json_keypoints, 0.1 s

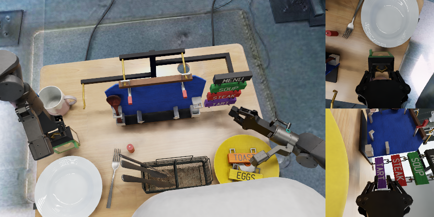R 371 -230 81, 64 76 -5, 16 -6 99, 23. L 348 328 147, -21 -4 -98, -25 97 2, 32. Camera 96 43 912, 36 -5 -93, -13 -99 0
{"right": {"points": [293.8, -321.2, 87.4, 367.8, -228.3, 60.0, 374.5, -231.1, 101.9]}, "left": {"points": [372.4, 332.0, 264.6, 341.1, 352.9, 147.8, 354.2, 302.4, 146.9]}}

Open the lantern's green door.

{"right": {"points": [291.4, -321.5, 96.4, 363.5, -227.7, 67.4, 372.9, -231.7, 107.8]}, "left": {"points": [372.6, 304.4, 277.4, 348.5, 309.8, 159.6, 353.7, 290.5, 159.3]}}
